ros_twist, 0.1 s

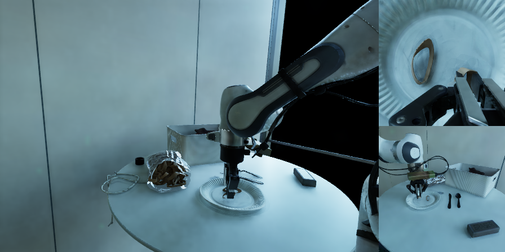R 371 -18 29, -2 -1 -100, -74 67 0, 16. Camera 23 467 343, 75 -64 -16, -65 -76 4

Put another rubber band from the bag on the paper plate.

twist: {linear: {x: 0.005, y: -0.003, z: -0.007}, angular: {x: -0.02, y: -0.01, z: 0.01}}
gripper: {position: 0.000}
